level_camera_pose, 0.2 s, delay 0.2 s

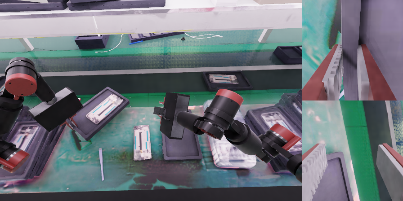R 25 469 352, -32 65 69, 19 -67 72, 42. L -342 511 306, 0 100 -1, 61 1 79, 11. Base. Head 0 50. Camera 627, -3 76 65, 100 3 0
R506617338468565569519433572042 L415628327500600499561501579011 B500500500 E500500

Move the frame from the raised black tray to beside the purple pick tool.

R506617338468565569518433572042 L414627327500600499561500579004
